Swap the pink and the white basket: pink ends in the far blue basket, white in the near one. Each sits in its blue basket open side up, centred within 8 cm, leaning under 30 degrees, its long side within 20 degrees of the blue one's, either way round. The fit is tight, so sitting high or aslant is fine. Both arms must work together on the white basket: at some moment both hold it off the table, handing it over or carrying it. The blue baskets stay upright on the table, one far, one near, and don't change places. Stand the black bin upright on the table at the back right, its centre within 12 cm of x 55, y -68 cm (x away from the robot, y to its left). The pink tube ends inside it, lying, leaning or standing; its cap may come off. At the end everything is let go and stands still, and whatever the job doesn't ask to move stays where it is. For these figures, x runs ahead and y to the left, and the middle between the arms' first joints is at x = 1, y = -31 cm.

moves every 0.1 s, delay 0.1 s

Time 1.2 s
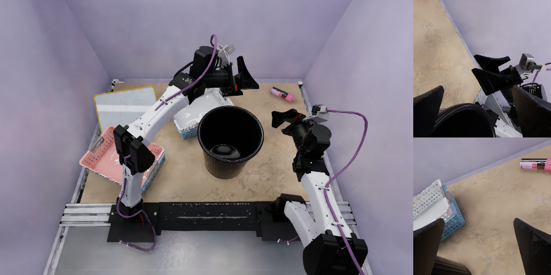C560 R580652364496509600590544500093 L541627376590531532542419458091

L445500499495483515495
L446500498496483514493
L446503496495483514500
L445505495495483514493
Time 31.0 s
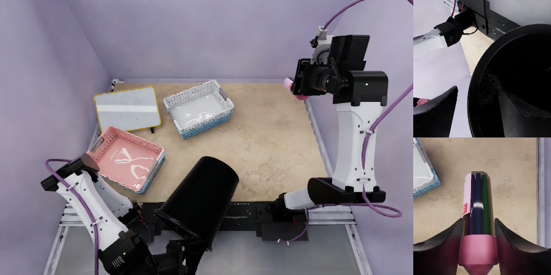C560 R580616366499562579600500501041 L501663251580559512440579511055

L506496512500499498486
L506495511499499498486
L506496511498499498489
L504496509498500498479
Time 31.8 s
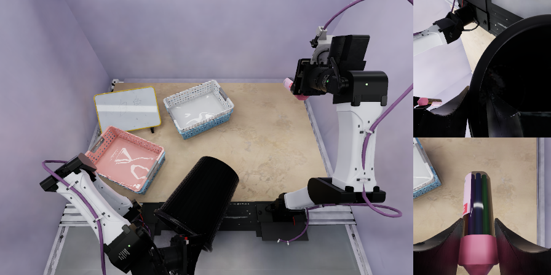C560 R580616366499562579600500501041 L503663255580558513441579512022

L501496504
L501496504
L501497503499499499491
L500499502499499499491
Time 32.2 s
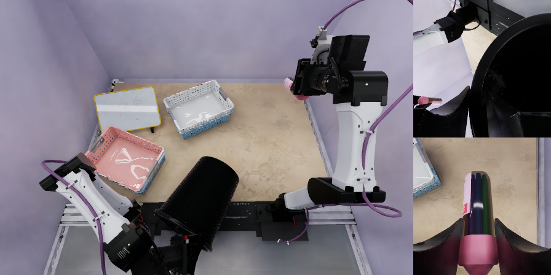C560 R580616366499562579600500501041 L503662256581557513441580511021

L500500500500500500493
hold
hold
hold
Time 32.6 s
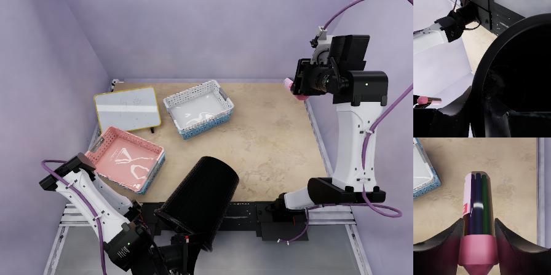C560 R580616366499562579600500501041 L504662256581557513442581511015

L500500501500500500485
L500500501500500500485
L500500501500500500486
L500500501
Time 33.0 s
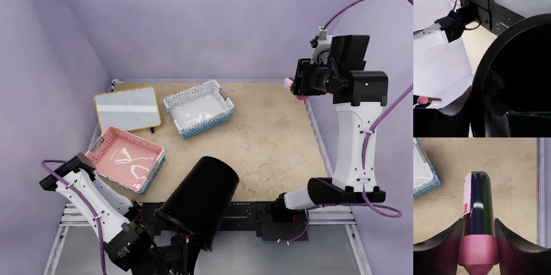C560 R580616366499562579600500501041 L504662256581557512442581510015

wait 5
L502498504498499501490
L504496507495499502490
L508492513491497503490
L510488515487497503490
L512484516485497504490
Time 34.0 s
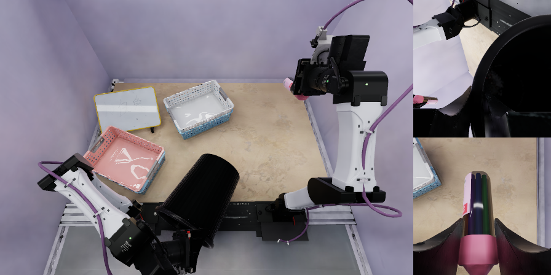C560 R580616366499562579600500501041 L505661260580558513441580505015

L511482515484497504490
L510481514483497504490
L509482513483497505490
L509483514483496505490
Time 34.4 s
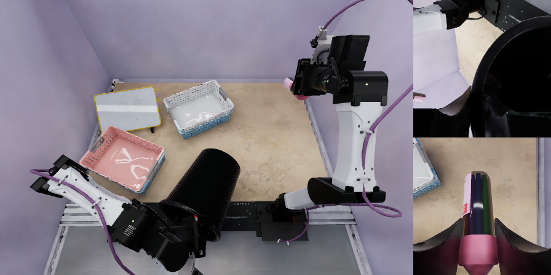C560 R580616366499562579600500501041 L510655267580560511441580490015

L510484515482494504490
L510486514482493504490
L512486514481492503490
L512486515480491502490
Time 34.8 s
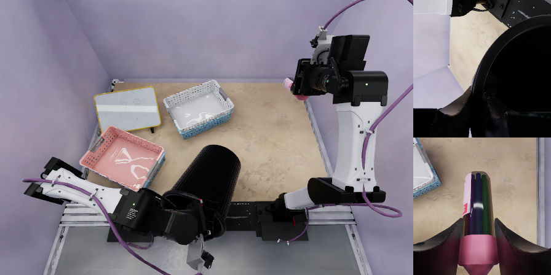C560 R580616366499562579600500501041 L513649276578562510442577474014

L512486516479490500490
L511487516479489500490
L510488517479489500490
L509489516479489500490
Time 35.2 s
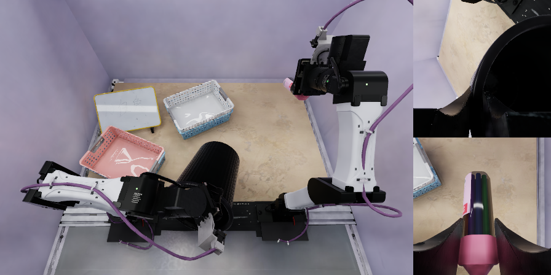C560 R580616366499562579600500501041 L517642287578561512450573454014

L508490516478488499490
L506492515478488498490
L505492515477487498490
L504493514477487497490
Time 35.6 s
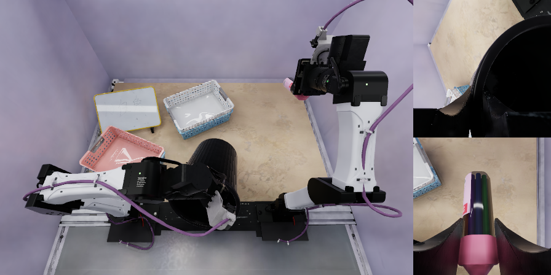C560 R580616366499562579600500501041 L518638295579560515459569440014

L504494513477487497490
L503495513477487496490
L503496512477488496490
L504498503480492497490
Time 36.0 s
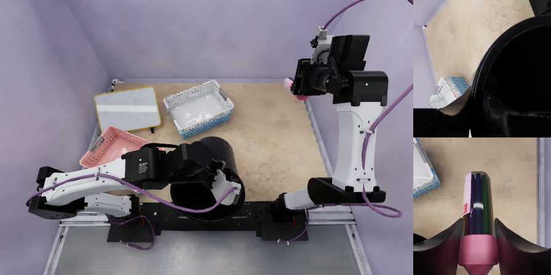C560 R580616366499562579600500501041 L518635306578558521474562426014

L506499500481494498490
L506500497482496498490
L507499498482496498490
L506499497483497498490
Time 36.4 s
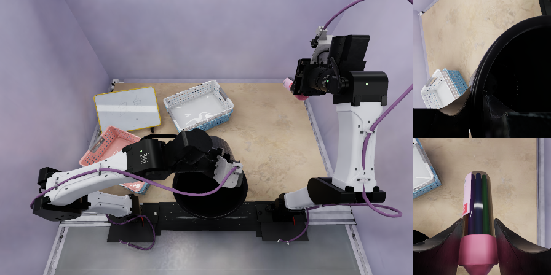C560 R580616366499562579600500501041 L518634312577558525484556419014

L507500494484498498490
L507500492485499498490
L507499492485499498490
L508499492485500498490
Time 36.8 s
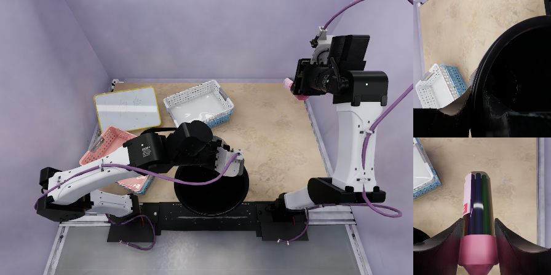C560 R580616366499562579600500501041 L517633315576559526489552415014

L508499492486500498490
L508499489487501498490
L507500486488502498490
L507500484489503498490
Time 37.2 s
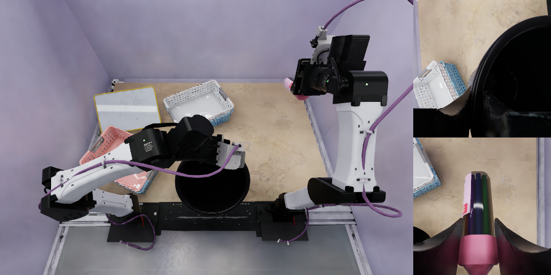C560 R580616366499562579600500501041 L518633318576560527492549413014

L507500484489503497490
L507500484489503497490
L507500484489503498490
L507500484490503498490
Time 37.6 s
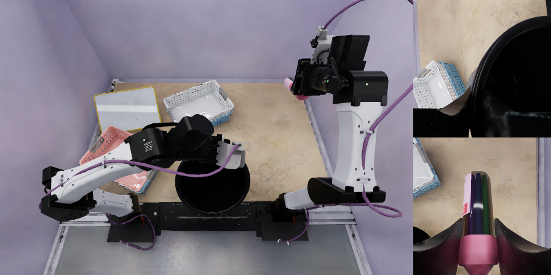C560 R580616366499562579600500501041 L518633317576560525492547412015

L507500487492503498490
L505499492495502498490
L504499495498502498490
L503499498
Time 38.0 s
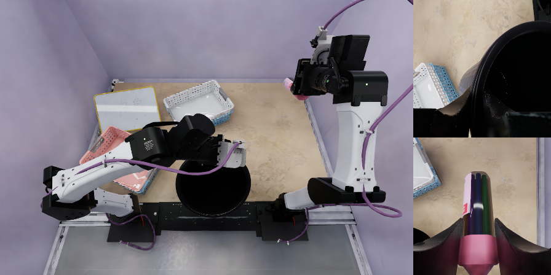C560 R580616366499562579600500501041 L518633315577561520492540409015

L503499499
L503498501
L502498502
L502498502
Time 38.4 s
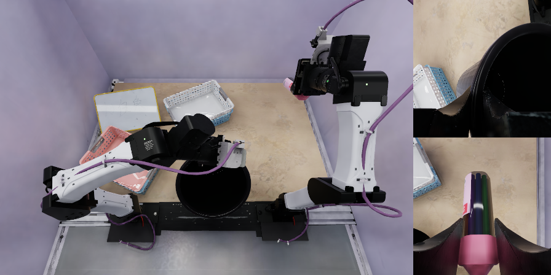C560 R580616366499562579600500501041 L519634314577561518491539408015

L502498502
L502498502
L502498502
L502499502
L502499502
L501499503
L501499504
L500499504
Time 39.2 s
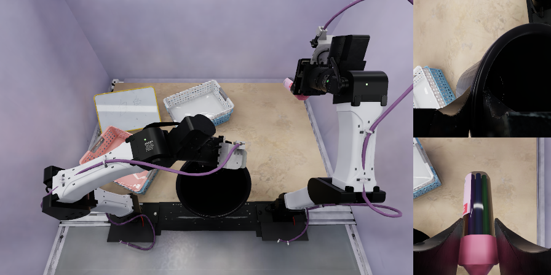C560 R580616366499562579600500501041 L519634313577561518490539408015

L500499504
L501496509500497500490
L503493514498495500490
L505490523495492500490
L507487530491489499490
L504485535488487498490
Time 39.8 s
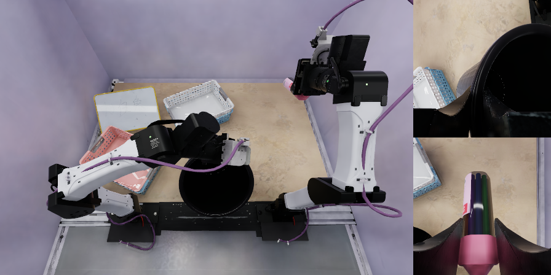C560 R580616366499562579600500501041 L522633316577561519493537408015

L500485535487485498490
L497486533485485498490
L496488532484485498490
L494492532482485497490
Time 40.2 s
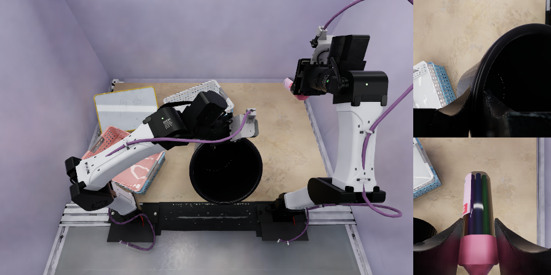C560 R580616366499562579600500501041 L527631331576561524509527404015

L492494532482485497490
L490497530481485496490
L489497529481484495490
L487499528480484493490
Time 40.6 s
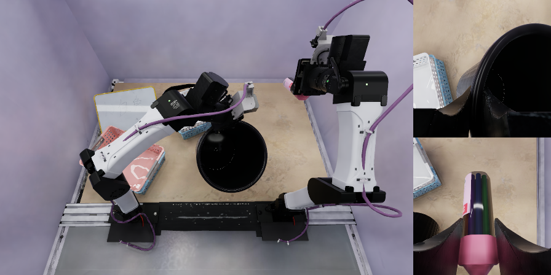C560 R580616366499562579600500501041 L527632342574562526522515404015

L486500527480484492490
L485502526480484491490
L486501525481484489490
L487502523482484487490
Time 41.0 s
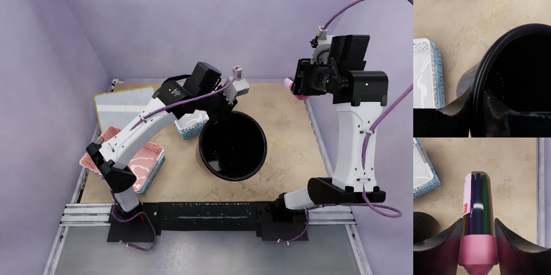C560 R580616366499562579600500501041 L523636354572563529540496409015

L487506522482484486490
L485512519482485486490
L484508515483486485490
L488497507488489486490
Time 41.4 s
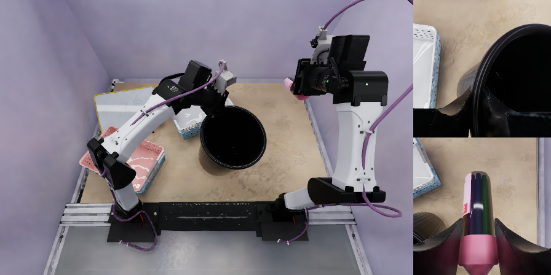C560 R580616366499562579600500501041 L519643362572561531552481417015

L490495501490493488490
L493493498493495489490
L491494498493496490490
L488493498493496491490
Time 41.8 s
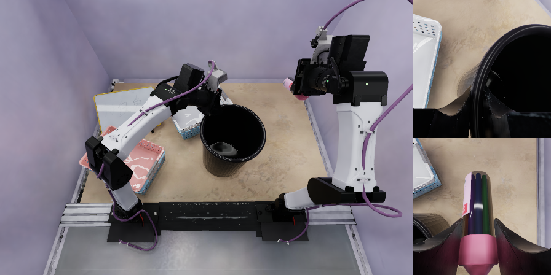C560 R580616366499562579600500501041 L517647366575558533557470423015

L490490496494497493490
L492490494496498494490
L494491492497499495490
L493493492497499496490
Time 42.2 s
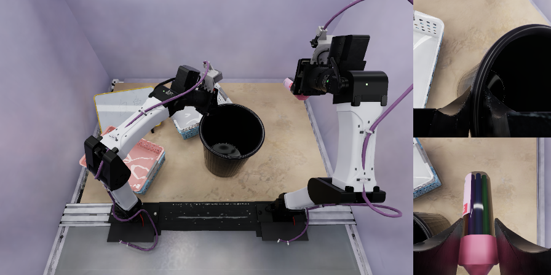C560 R580616366499562579600500501041 L516649368576555533557465426015

L494495492496499497490
L493497492496499497490
L493497492496499498490
L492496491496499498490
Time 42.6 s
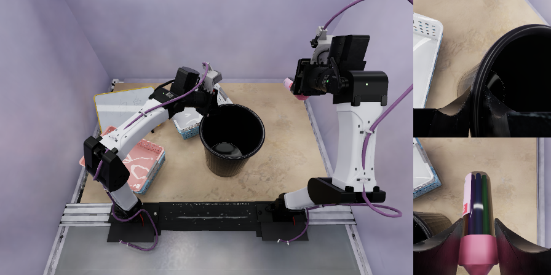C560 R580616366499562579600500501041 L516650368577554534557465425015

L493496492495499499490
L493496492495499499490
L493496492495499499490
L493496492495499499490
L493496493495499499490
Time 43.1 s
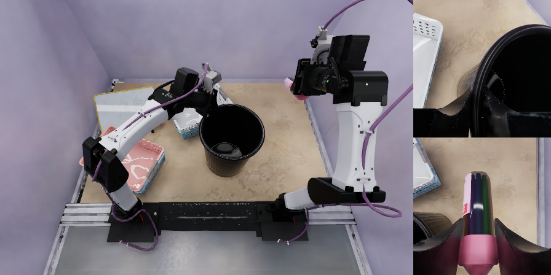C560 R580616366499562579600500501041 L516650367578553534557465426015

L494496492496500499490
L495496493496500500490
L497497493
L498497496
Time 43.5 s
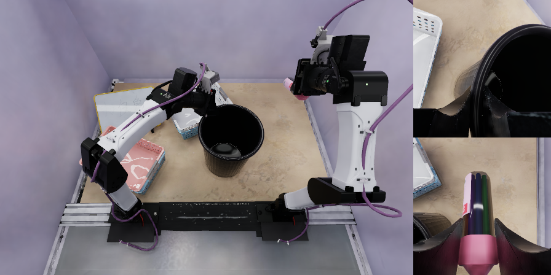C560 R580616366499562579600500501041 L515650366578554533557462428015

L500497499
L501497500
L501497501
L501497501
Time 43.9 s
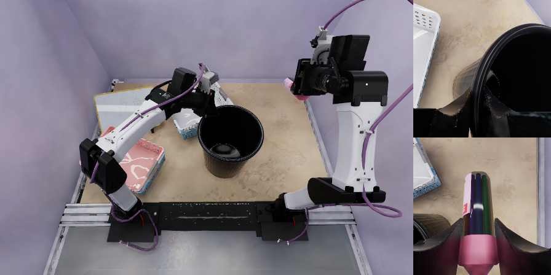C560 R580616366499562579600500501041 L514649365577555532557460428015

L501497502
L501497501
L501497502
L501498502
L501498502
L502498503
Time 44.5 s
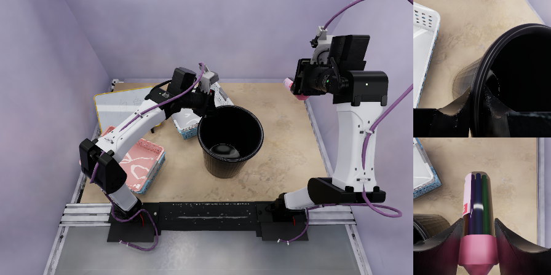C560 R580616366499562579600500501041 L514649365577555531557460428015

L502498503
L501498503502500499540
L501499503502500499540
L501500503501500499540
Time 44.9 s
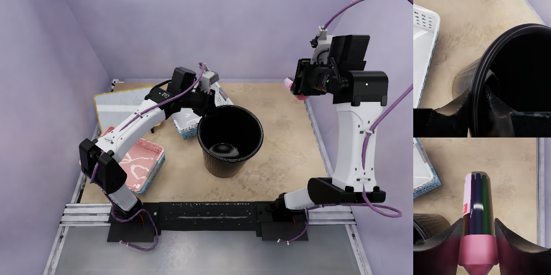C560 R580616366499562579600500501041 L514648365578554531556461427051

L500503502501499500507
L499504502
L498505502
L498506501
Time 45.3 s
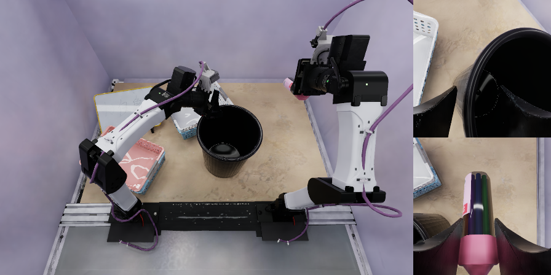C560 R580616366499562579600500501041 L515647365579552532555461426057

L498506500
R497500498 L497501501
R494500497500498500490 L496496502499498502500
R491500495500497500490 L495485504
R489500494500496499490 L494474506
R483500491499494499490 L487467509497496502500
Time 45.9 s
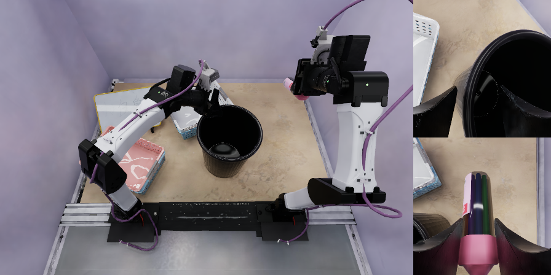C560 R579615366499561579600500502041 L515644366579551533555462426057

R479502490498492499490 L480474510495492504500
R478503488497492499490 L469496507488486508500
R478504486496491499490 L462513504483480511500
R477503485496491499490 L457524501481476512500
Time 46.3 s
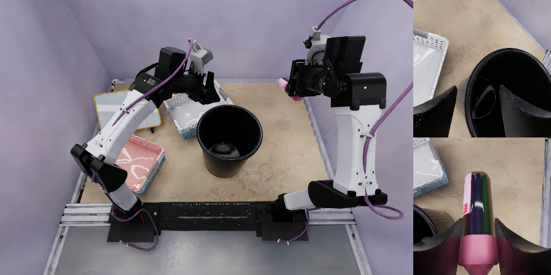C560 R572615364492561579600500510041 L508629369576550541562462431057

R477501484497490499490 L454523500482473512500
R477500483497490499490 L453519497484472512500
R477498482498490499490 L451516494485471511500
R477497482498490499490 L451519493485471511500
